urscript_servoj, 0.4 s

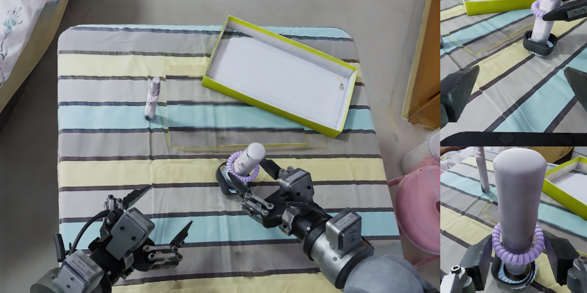R joints -76 63 -9 101 14 -11 13, 383 -12 82, 75 43 -51, 53 -85 6, 53. L joints 83 -44 1 -98 -23 -11 10, 323 115 80, 63 -64 -44, -70 -72 5, 84. Camera 140 201 850, 34 -21 -92, -8 -98 19
servoj([-1.3299, 1.0972, -0.1585, 1.7590, 0.2362, -0.1897, 0.2286]) # right
rq_move(102) # right
servoj([1.4515, -0.7597, 0.0231, -1.7187, -0.3942, -0.1933, 0.1780]) # left
rq_move(13) # left

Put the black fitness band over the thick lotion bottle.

servoj([-1.3004, 1.1354, -0.1794, 1.6179, 0.2212, -0.1003, 0.2101]) # right
rq_move(126) # right
